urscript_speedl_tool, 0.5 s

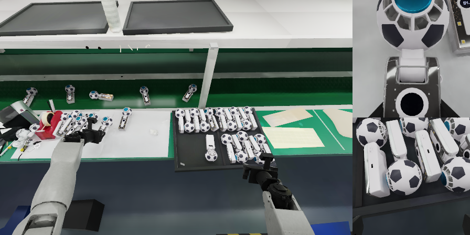R 363 715 286, 10 64 76, 99 0 -13, 89. L -453 794 522, 16 71 69, 98 -1 -22, 42. Base. Camera 862, 0 78 63, 100 0 0

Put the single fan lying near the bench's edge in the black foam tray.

speedl(in_tool([0.000, 0.000, 0.000, 0.00, 0.00, 0.00]), a=5) # right
rq_move(3) # right
speedl(in_tool([0.028, 0.115, -0.030, 0.02, 0.00, 0.00]), a=5) # left
rq_move(152) # left
set_base([0.000, 0.000, 0.000])
